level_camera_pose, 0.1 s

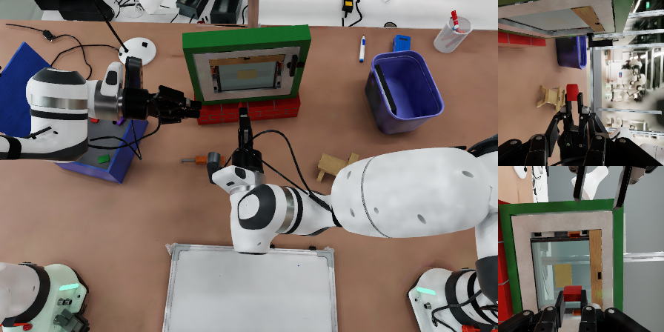R -9 691 427, -7 1 100, 2 -100 1, 22. L -126 658 419, 97 25 5, 25 -97 -2, 38. Camera 927, 1 93 38, 100 -1 0
R498673357493501600502400501022 L468664355597525505525403498038

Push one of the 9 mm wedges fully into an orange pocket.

R488674365492501600501400501000 L457657354592540503540408495038
